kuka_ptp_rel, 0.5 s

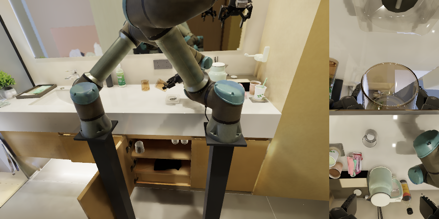R joints 44 -126 111 -95 -70 -41, 374 -372 508, 47 2 -88, 1 100 3, 88. L joints 35 -39 69 -64 -60 -163, 523 31 118, 0 88 -47, -100 -2 -3, 72. Camera -611 -147 574, 86 14 -50, 13 -99 -6

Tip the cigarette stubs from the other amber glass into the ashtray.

R: GRIP(87.6)
L: PTP_REL {A1 13.49, A2 -20.30, A3 25.31, A4 -37.07, A5 -4.07, A6 17.11}
L: GRIP(31.4)
